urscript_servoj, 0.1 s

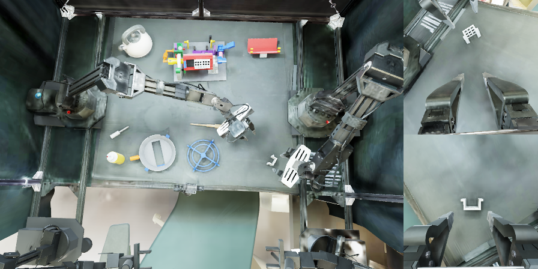R joints 68 -7 46 -19 53 -68, -210 -321 59, 12 23 -97, 86 -52 -1, 53. L joints -1 47 -21 -60 29 101, -107 -210 59, -45 -67 -58, -62 71 -34, 29. Camera -291 -28 1016, 18 0 -98, 4 -100 0
servoj([1.1894, -0.1227, 0.8044, -0.3338, 0.9276, -1.1822]) # right
rq_move(43) # right
servoj([-0.0163, 0.8143, -0.3734, -1.0478, 0.5036, 1.7645]) # left
rq_move(139) # left

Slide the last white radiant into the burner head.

servoj([1.1795, -0.0809, 0.8300, -0.3568, 0.8750, -1.1699]) # right
rq_move(40) # right
rq_move(140) # left
